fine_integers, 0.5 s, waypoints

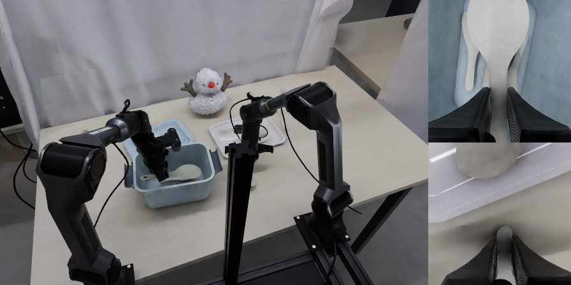R 294 -188 13, -12 4 -99, -28 -96 0, 14. L 266 105 110, -5 -21 -98, -100 -6 6, 17. Camera -323 118 838, 66 -20 -72, -29 -96 0
29373,-18785,1344,-30850,4342,1983,1375,26586,10510,11014,21552,-20127,1670,1681

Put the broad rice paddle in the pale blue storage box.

29373,-18785,2344,-30878,4225,1955,0,26720,10261,7414,21726,-21316,890,0
